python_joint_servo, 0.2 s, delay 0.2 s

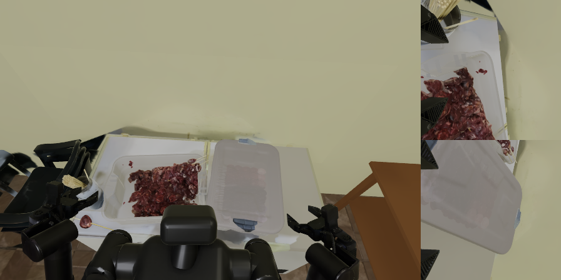R joints 27 -22 -73 -151 -6 71 89, 263 -437 340, 74 33 -59, 39 -92 -3, 103. L joints 22 30 70 -154 5 88 -75, 291 475 342, 79 -13 -61, -16 -99 -1, 77. Camera -111 -61 1265, 62 1 -78, 5 -100 3
right.servo_j([0.465, -0.385, -1.277, -2.633, -0.111, 1.236, 1.547])
right.gripper.move(0.103)
left.servo_j([0.389, 0.516, 1.228, -2.686, 0.091, 1.540, -1.303])
left.gripper.move(0.077)

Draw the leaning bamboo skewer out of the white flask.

left.servo_j([0.438, 0.628, 1.395, -2.553, 1.008, 1.563, -0.370])
left.gripper.move(0.057)
